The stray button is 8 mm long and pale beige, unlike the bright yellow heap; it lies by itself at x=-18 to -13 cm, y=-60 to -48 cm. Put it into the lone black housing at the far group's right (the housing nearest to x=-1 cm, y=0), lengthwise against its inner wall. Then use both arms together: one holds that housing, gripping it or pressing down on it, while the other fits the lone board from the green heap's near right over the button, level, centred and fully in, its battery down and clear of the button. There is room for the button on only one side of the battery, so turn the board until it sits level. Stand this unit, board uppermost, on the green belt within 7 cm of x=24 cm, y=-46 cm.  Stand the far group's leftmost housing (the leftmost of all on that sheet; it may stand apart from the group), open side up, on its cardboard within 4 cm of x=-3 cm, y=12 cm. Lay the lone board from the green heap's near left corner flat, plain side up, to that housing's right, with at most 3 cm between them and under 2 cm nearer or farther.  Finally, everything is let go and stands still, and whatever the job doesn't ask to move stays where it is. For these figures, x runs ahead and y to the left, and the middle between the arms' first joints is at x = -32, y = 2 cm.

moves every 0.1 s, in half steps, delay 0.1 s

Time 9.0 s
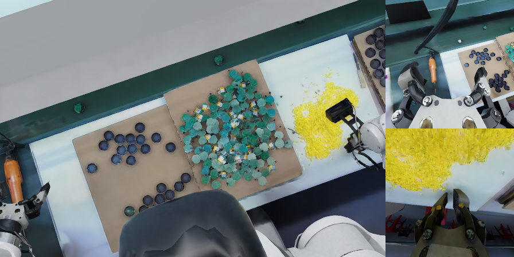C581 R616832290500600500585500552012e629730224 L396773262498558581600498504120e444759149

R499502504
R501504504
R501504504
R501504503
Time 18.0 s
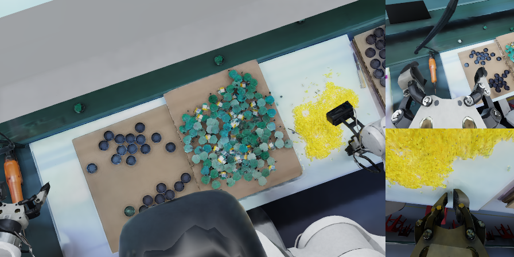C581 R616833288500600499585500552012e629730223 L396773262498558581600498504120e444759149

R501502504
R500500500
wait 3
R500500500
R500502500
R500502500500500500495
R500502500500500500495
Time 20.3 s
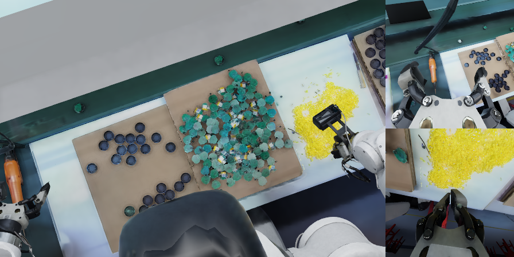C581 R597818288488598518582500558002e627729208 L396773262498558581600498504120e444759149

R392480483525490520500
R400482483523490520500
R431488487517494514500
R456492488508498509500
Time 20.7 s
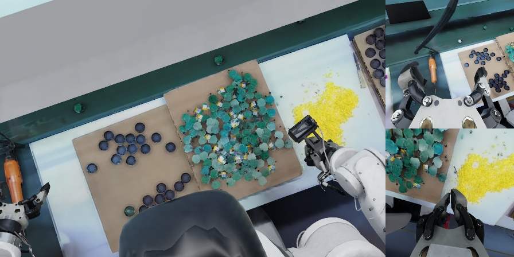C581 R576815287473590534578499563002e623731198 L396773262498558581600498504120e444759149

R480496496
R492498498
hold
hold
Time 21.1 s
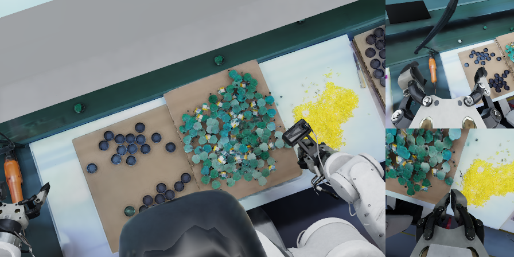C581 R573814286471588536577500564002e622731196 L396773262498558581600498504120e444759148

R477498501500496500500 L517510493504506499493
R455498503500494500500 L533520487509512497493
R420498506502490501500 L557544472514520494481
R397498507502486501500 L576556465521528494485
R381496506501484503500 L589568457522530490476
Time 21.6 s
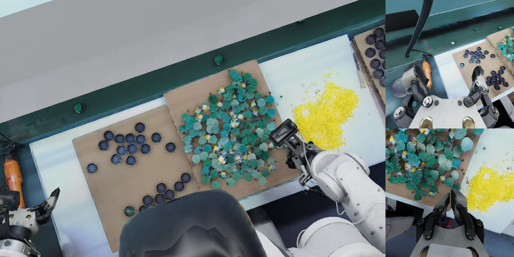C581 R565814286471589535576499565002e622734200 L403775261506551586600497494109e450757145

R380494508501484503500 L591568457522532490483e524464457
R378494508501484503500 L591568457523532488475e479458447
R379494510501484503500 L599572454522536490483
R394496511499468491500 L600572454524536491475
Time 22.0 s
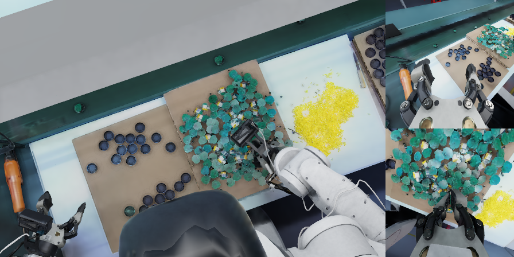C581 R539815287466589532568499574002e618747216 L423788253532531590595497468076e454750136

R407498510497454482500 L602570455524536489483e413476477
R415496515498448479500 L594566456522534490479e395480486
R418496514497446476500 L583564457515532492487
R417496516499444477500e418524619 L551538476510518495490
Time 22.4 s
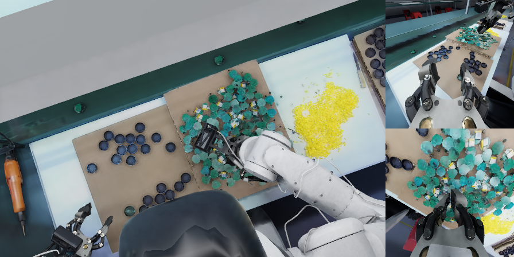C581 R521816287472594517539495592002e606758236 L442800245554513583584500446049e440746133

R416496513499446477500e426492642 L526522489505510497495
R422498513498446474500 L511508497e470496503
R423496518500444473500 Le471492499
R430498522502444473500e399418646 L503502499
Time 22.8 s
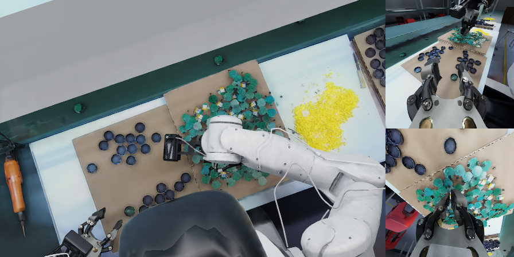C581 R505816286484599503500497600002e589757263 L448804243559508580580501440042e434747135

R435500521500442473500
R428512521502464482500
R419524518503484490500e394476530
R437528505501494496500e423478520 Le484492499
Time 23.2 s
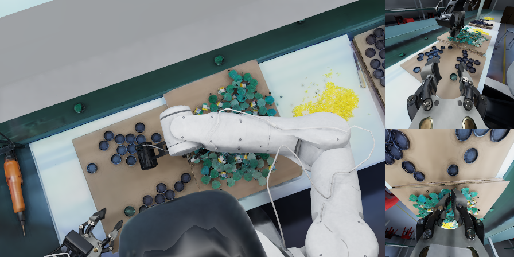C581 R491819289499600500469500595002e569746282 L448804243560508580580501440042e432746135

R457522510 Le482492498
R481512507
R493502502e490492505
Re498490506
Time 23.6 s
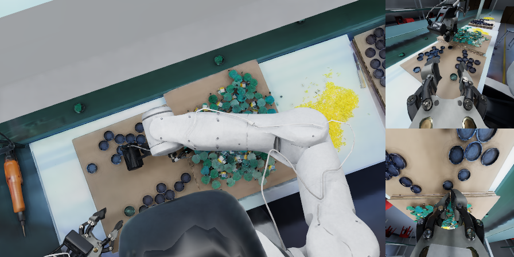C581 R483822290500600500467500594002e559744284 L448804243560509580580501440042e431746135

hold
hold
hold
hold
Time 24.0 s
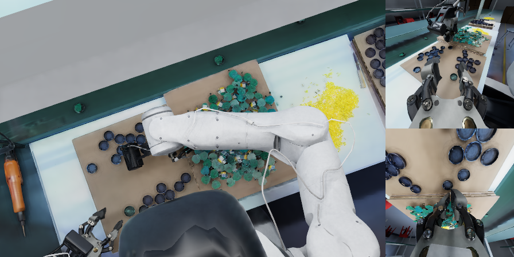C581 R483822290500600501467499594002e559743284 L448804243560509580580501440042e430746135

hold
R500510500
R500520500
R505524497
R504516495e495476515
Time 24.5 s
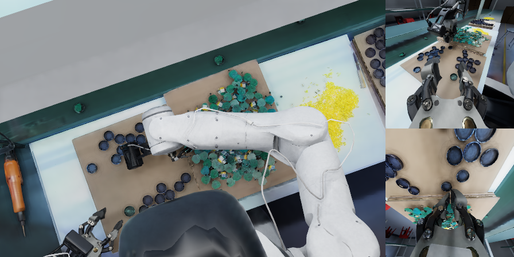C581 R483824291499600501467499594002e558743284 L448804243560509580580501440042e430746135

R503512497e492470518
R504510508
R503512503
R501514498
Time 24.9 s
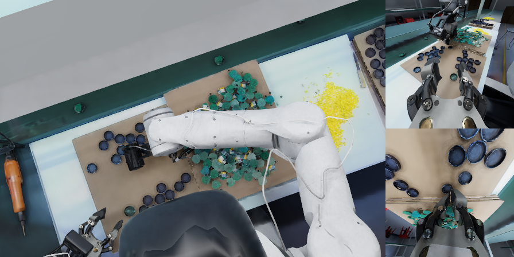C581 R483827290500600501467499594002e557740286 L448804243560509580580501440042e430746135

R501516498e491486508
R501512496e491482510
R503502505503498499516
R501500503500498500516
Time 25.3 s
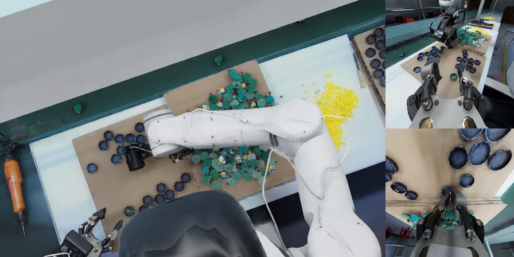C581 R483829290500600500467500594004e556738287 L448804243560509580580501440042e430746135

R500500500500500500511
hold
hold
hold
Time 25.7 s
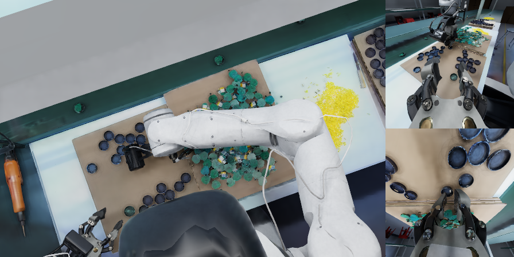C581 R483829290500600500467499594017e556738287 L448804243560509580580501440042e430746135

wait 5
R500500500500494500500
R497500501500488500500
R495500503500486500500
R494500505500486500500
R495504503500492500500e489484507
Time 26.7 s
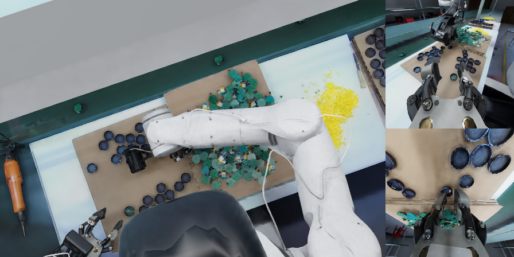C581 R483829290500600501459500591017e555737287 L448804243560509580580501440042e430746135

R497508501e492486506
R501506504
R499506502
R498504499
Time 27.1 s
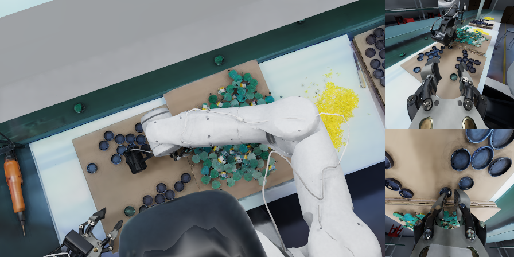C581 R483830291500600501457500590017e554736288 L448804243560509580580501440042e430746135

R498504499
R501506498
R501506498
R501508496e497492503
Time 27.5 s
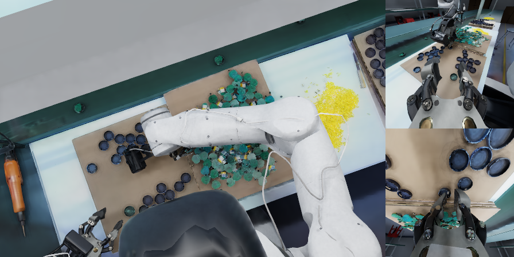C581 R482831291500600501457499590017e553736288 L448804243560509580580501440042e430746135

R499506497e495492503
R500500500
hold
hold
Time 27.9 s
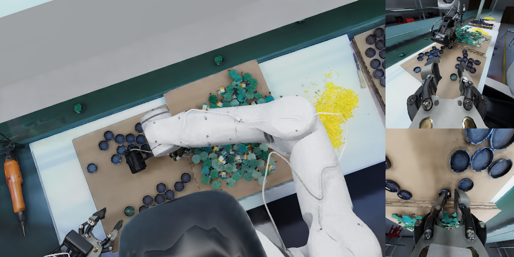C581 R482831291500600501457499590017e553735288 L448804243560509580580501440042e430746135

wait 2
R500502500
R500502500500500500495
R500502500500500500495
R500502500500500500494
R502502501500500500495
R502502501500500500495
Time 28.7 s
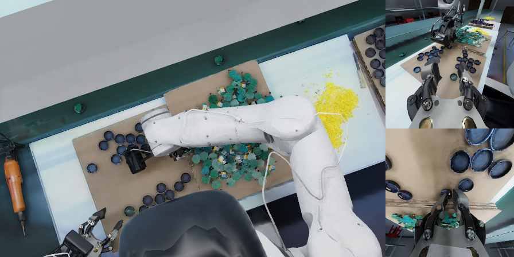C581 R482831291500600501457499590011e553735288 L448804243560509580580501440042e430746135

R502502501500500500495
R502502501500500500495
hold
hold
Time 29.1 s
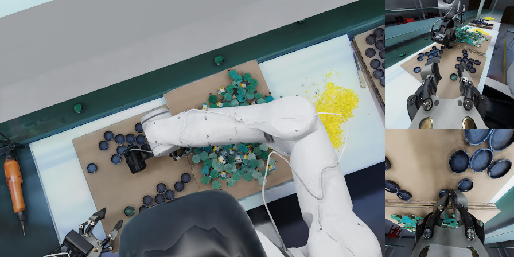C581 R482831291500600501457499590004e553735289 L448804243560509580580501440042e430746135

hold
R499480496501500498507 L510508514
R498456493 L521516527
R489456494501520503500 L536524551
R485468495501542503500 L546530567
R487480488499552502500 L551528573
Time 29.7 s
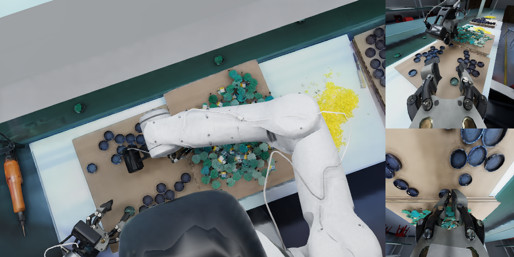C581 R482826290501600501467499595004e554734289 L453808250560509580580501440042e433751140

R485482481499556502500 L551528571
R482482478499558502500e492496499 L545524564
R480482477499556502500e489492503 L541518557
R481480481502554501500 L538516554
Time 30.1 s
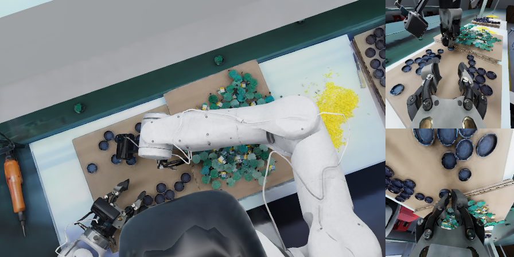C581 R481823286501600500511500599004e553735288 L462814263560509580580501440042e438759150

R483482480501556503500 L539516554
R482484478499550504500 L530512543
R484486478499544502500 L523506533
R488488486499530502500e488488505 L512504516
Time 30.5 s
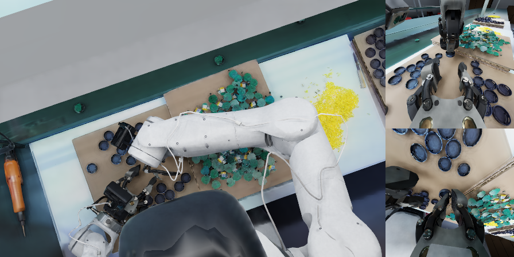C581 R478821283501600501549498587004e552736288 L469817273560509580580501440042e441763158

R489490488497514501500e489482507 L505500506
R495492503
R493494502
R494496500
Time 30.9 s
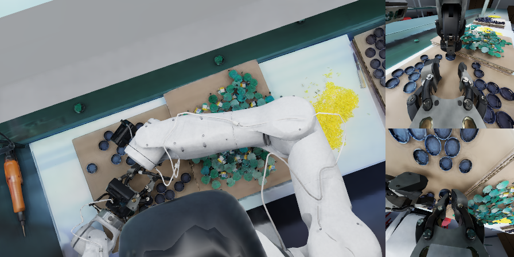C581 R477820280501600500558499582005e551735288 L470817274560508580580501440042e441764159

R494496500
R496494501
R497496501
hold
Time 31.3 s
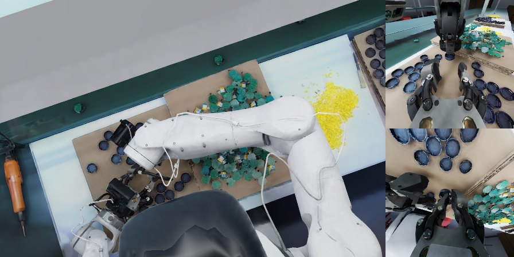C581 R477820280501600500558499582005e551735288 L470817274560508580580501440042e442764159

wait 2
L509504511
L517506520
L515502517
L512500514
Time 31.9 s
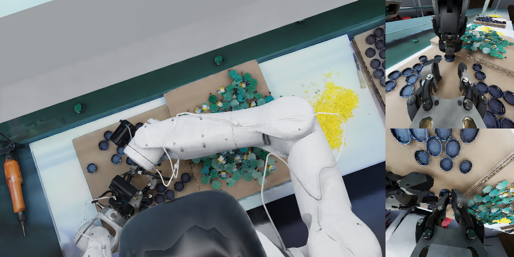C581 R477819280501600500558499582005e551735288 L472818276560509580580501440042e443765161

L512502514
L512500514
L509500511
L508500509
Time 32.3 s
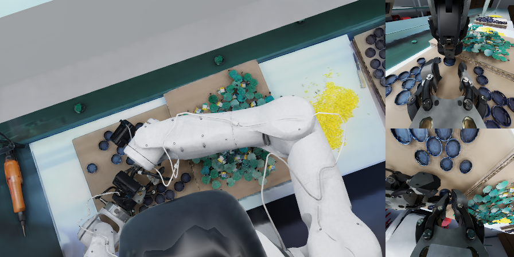C581 R477819280501600500558499582005e551735288 L474818279560509580580501440042e444766163

L508500509
L508500509
L507500511
L506502508
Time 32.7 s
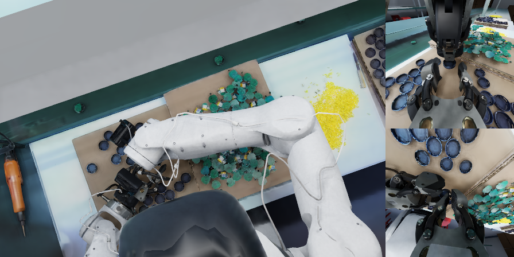C581 R477819280501600500558499582005e551735288 L475818281560509580580501440042e444766165

L503500503500500500492
L502500501500500500492
L502498501500500500484
L502498501500500500484
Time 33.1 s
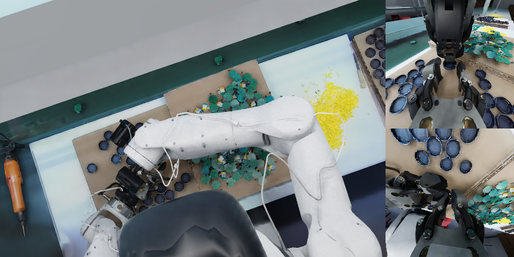C581 R477819280501600500558499582005e551735288 L475818281560509580580501440033e444766165

L502498501502500501484
L502498501502500501484
L500498500500500500492
L500498500500500500492
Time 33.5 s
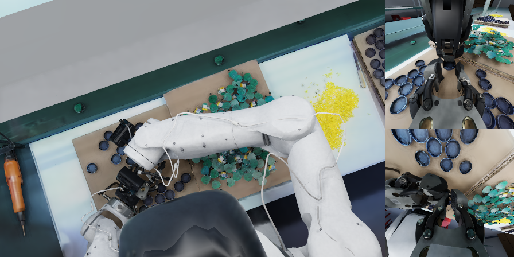C581 R477819281501600500558499582005e551735288 L476818281559509580580501440029e445766165

L500498500500500500492
hold
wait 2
R500500500500500500514
R500500500500500500508
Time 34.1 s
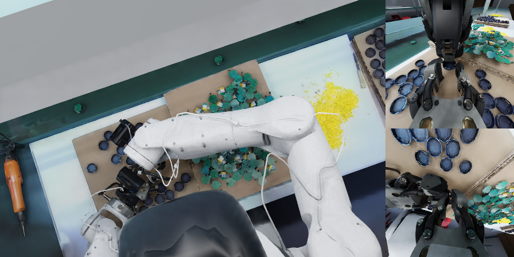C581 R477819281501600500558499582006e551735288 L476818281559509580580501440029e445766165

hold
hold
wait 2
R500482500
R500462500
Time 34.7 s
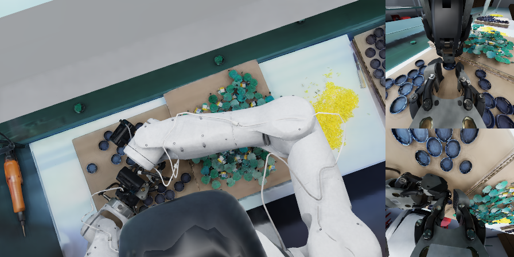C581 R477819280501600500558499582013e552734288 L476818281559509580580501440029e445766165

R525454506502500501509
R551458512501500503509
R586478514502498501508e583462522
R607494515e600464515
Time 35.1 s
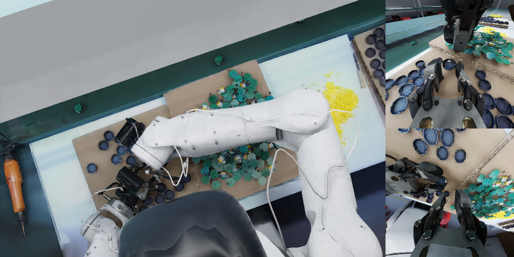C581 R484811280501600500557500582021e559730291 L476818282559509580580501440029e445766165

R620504519503496499500
R617506514
R617506514500498500500
R618506512500496500500
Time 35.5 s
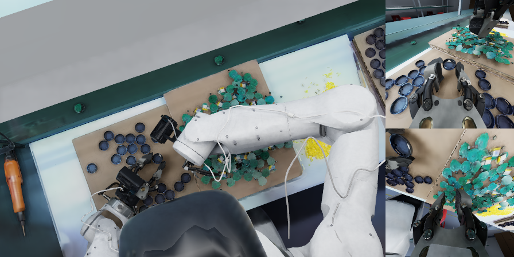C581 R507812283501600500555499583023e581725291 L476818281559509580580501440029e445766165

R617504514
R618504512500498500500
R617506514
R618506512501500498500
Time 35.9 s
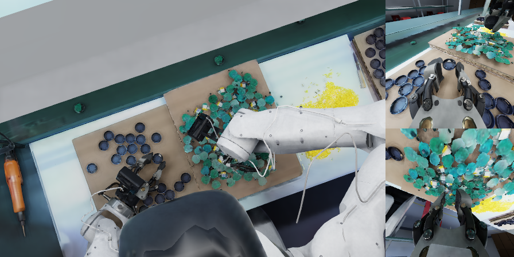C581 R531813286500600500552500585023e602719283 L476818281559509580580501440029e445766165

R618506512501498498500
R618506512
R613510513
R608516511500500500500
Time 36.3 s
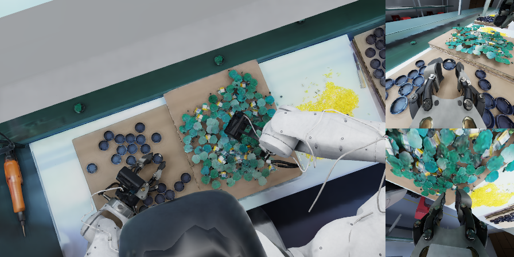C581 R554815288501600500550499586023e619713270 L476818281559509580580501440029e445766165

R579520508
R555524505
R525516500
R513506500
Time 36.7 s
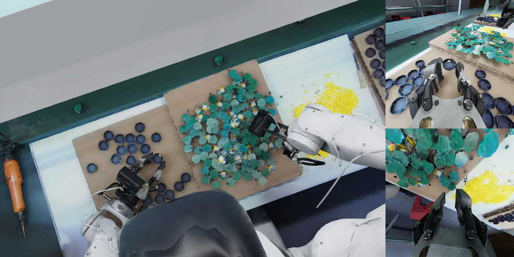C581 R568818289500600500550499587023e625710261 L476818281559509580580501440029e445766165

hold
hold
R502506501
R504512501
R504516499
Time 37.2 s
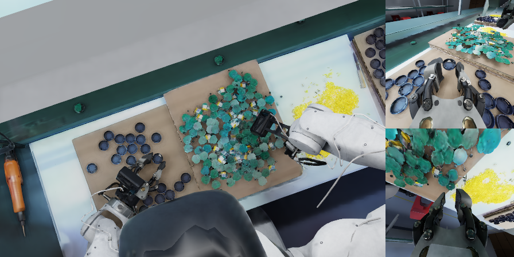C581 R569819290500600500550499586023e625710260 L476818281559509580580501440029e445766165

R503514499
R501514498
R501516498
R501516498
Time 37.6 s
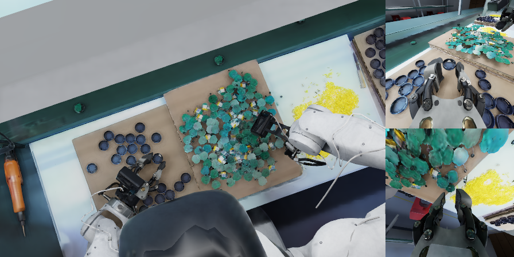C581 R569822290500600500550499586023e625711261 L476818281559509580580501440029e445766165

R501514498
R500514500
R502512501
R502508501
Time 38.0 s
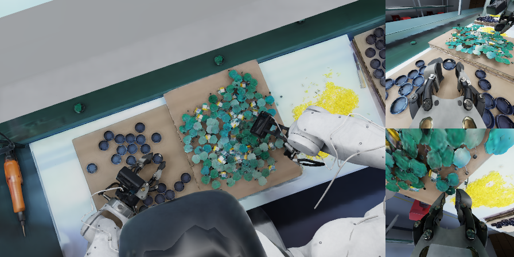C581 R569824289501600500550500586023e624712263 L476818281559509580580501440029e445766165

R501504498
R499504497
R498506499
R500506500
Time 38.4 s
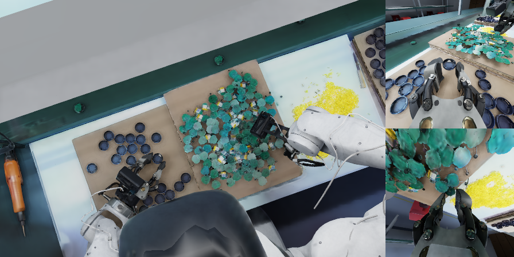C581 R569825289501600500550500586023e624712263 L476818281559509580580501440029e445766165

R500506500
R500506500
R500504500
R501504498
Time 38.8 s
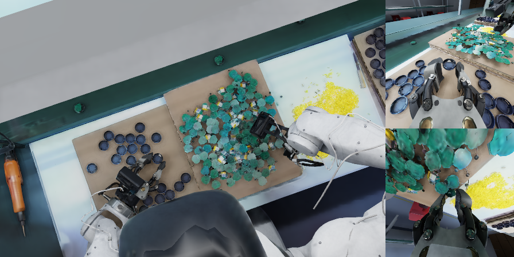C581 R569826289501600500550500586023e623712263 L476818281559509580580501440029e445766165

R501506498
R500506500
R500500500
hold
R500498500
R500496500
hold
R501500503
hold
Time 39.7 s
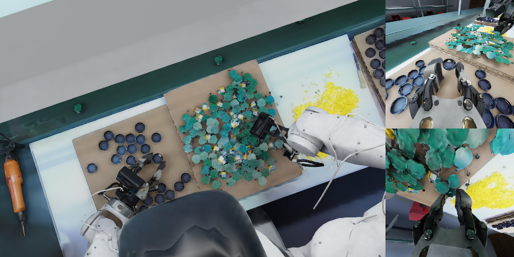C581 R569826289501600500550500586023e623712263 L476818281559509580580501440029e445766165

R499500502500500500494
R499500502500500500494
R500500500500500500489
R500500500500500500489
R500500500500500500490
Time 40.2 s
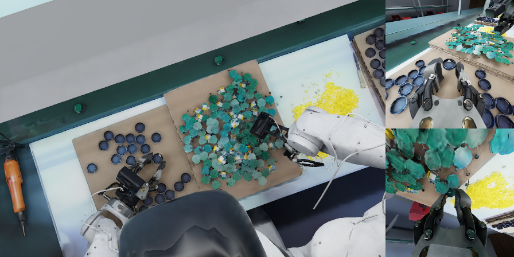C581 R570826289501600500550500586020e623712263 L476818281559509580580501440029e445766165

R500500500500500500504
hold
hold
hold
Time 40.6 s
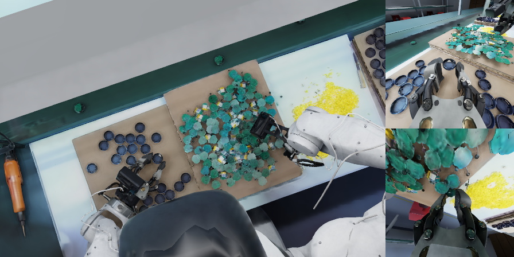C581 R570826289501600500550500586020e624712263 L476818281559509580580501440029e445766165

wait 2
R500496494
R500492485
R503492476500504500500
R504496468
R504500474500524500500
